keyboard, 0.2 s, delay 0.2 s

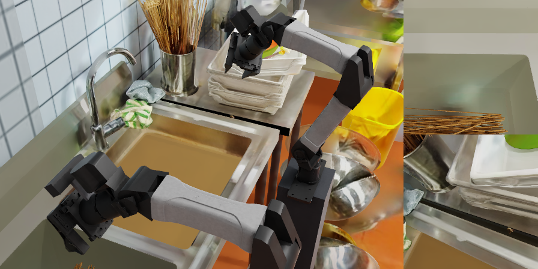R 101 775 1286, -27 70 66, 94 34 2, 53. L -246 789 670, -70 65 31, 40 0 92, 72. Camera 1287, 0 62 79, 100 0 0

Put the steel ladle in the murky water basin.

R> d34 r9 w41 e10 l1 x1
